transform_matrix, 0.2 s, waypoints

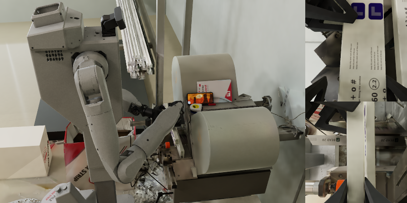R 413 -1 144, 0 46 -89, 100 -1 0, 21. L 405 90 131, 81 -59 1, 0 -2 -100, 75. Camera 68 -1468 1340, 13 82 -56, 99 -15 0
right matrix: 0.006 1.000 0.001 0.413 0.889 -0.006 0.457 -0.001 0.457 -0.002 -0.889 0.144; gripper: 0.021
left matrix: -0.591 0.002 0.807 0.405 -0.807 -0.015 -0.590 0.090 0.011 -1.000 0.010 0.131; gripper: 0.075

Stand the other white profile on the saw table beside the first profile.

right matrix: 0.011 1.000 -0.006 0.412 0.889 -0.007 0.458 -0.001 0.458 -0.011 -0.889 0.142; gripper: 0.000
left matrix: -0.585 -0.016 0.811 0.390 -0.811 0.009 -0.585 0.098 0.002 -1.000 -0.018 0.126; gripper: 0.080
